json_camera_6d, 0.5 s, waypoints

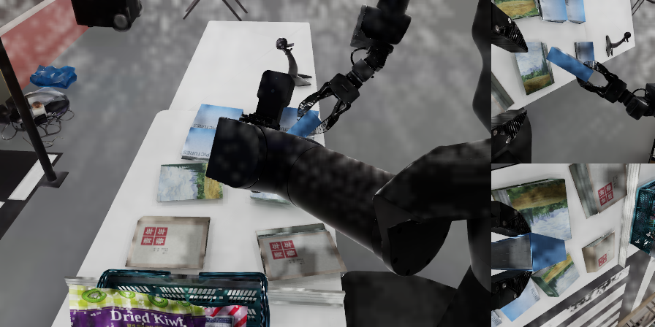R 165 -107 1061, -72 68 15, -68 -73 5, 40. L 84 -16 791, 35 2 94, 90 27 -34, 81. Camera 764, 0 -78 -63
{"right": {"position": [0.165, -0.107, 1.061], "rotation": [-0.142, 0.062, -0.988, -0.680, -0.732, 0.052], "gripper": 0.040}, "left": {"position": [0.084, -0.016, 0.791], "rotation": [0.260, -0.962, -0.079, 0.899, 0.271, -0.343], "gripper": 0.081}}

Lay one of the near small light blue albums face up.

{"right": {"position": [0.176, -0.120, 1.127], "rotation": [-0.284, 0.478, -0.831, -0.507, -0.810, -0.293], "gripper": 0.028}, "left": {"position": [0.085, -0.017, 0.791], "rotation": [0.259, -0.962, -0.082, 0.899, 0.271, -0.345], "gripper": 0.081}}
